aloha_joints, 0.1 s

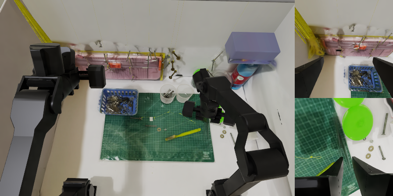R joints 9 103 67 -62 13 28, 283 -222 52, -9 -25 -96, -28 -92 27, 15. L joints 0 70 73 -43 -1 -1, 352 233 291, 77 2 -64, 2 -100 0, 86. Camera 24 14 790, 43 1 -90, 3 -100 0
[0.002, 1.216, 1.272, -0.756, -0.018, -0.015, 1.00, 0.163, 1.798, 1.171, -1.080, 0.233, 0.481, 0.17]

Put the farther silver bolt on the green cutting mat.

[0.002, 1.216, 1.272, -0.756, -0.018, -0.015, 1.00, 0.018, 1.839, 1.200, -1.063, 0.334, 0.361, 0.17]
